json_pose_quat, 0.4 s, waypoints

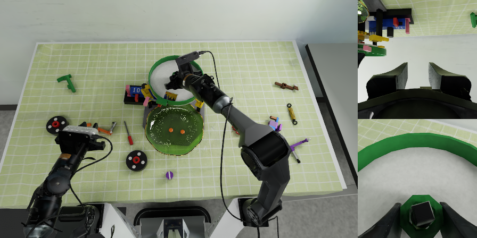R 486 -32 174, 65 31 -69, 42 -91 -1, 36. L 266 259 218, 90 -15 -41, 16 99 0, 30. Camera -3 1 868, 41 -4 -91, -4 -100 3
{"right": {"position": [0.486, -0.032, 0.174], "rotation": [0.088, -0.900, -0.195, -0.381], "gripper": 0.036}, "left": {"position": [0.266, 0.259, 0.218], "rotation": [0.539, 0.069, 0.838, -0.045], "gripper": 0.030}}

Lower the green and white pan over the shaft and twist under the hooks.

{"right": {"position": [0.486, -0.032, 0.154], "rotation": [0.089, -0.902, -0.196, -0.374], "gripper": 0.000}, "left": {"position": [0.266, 0.259, 0.217], "rotation": [0.534, 0.067, 0.842, -0.044], "gripper": 0.031}}
